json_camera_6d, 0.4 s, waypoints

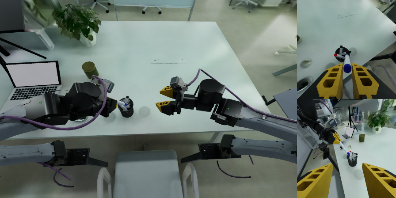R 50 -4 514, -94 -13 31, 30 -73 62, 61. L -155 8 544, 41 -17 90, 88 32 -34, 15. Camera 728, 3 -50 -86
{"right": {"position": [0.050, -0.004, 0.514], "rotation": [-0.147, -0.674, -0.724, 0.301, -0.727, 0.617], "gripper": 0.061}, "left": {"position": [-0.155, 0.008, 0.544], "rotation": [0.233, -0.932, -0.278, 0.882, 0.323, -0.344], "gripper": 0.015}}

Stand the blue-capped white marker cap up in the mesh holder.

{"right": {"position": [0.042, -0.016, 0.506], "rotation": [0.053, -0.708, -0.704, 0.174, -0.687, 0.705], "gripper": 0.060}, "left": {"position": [-0.153, -0.011, 0.516], "rotation": [0.070, -0.921, -0.384, 0.701, 0.319, -0.637], "gripper": 0.000}}
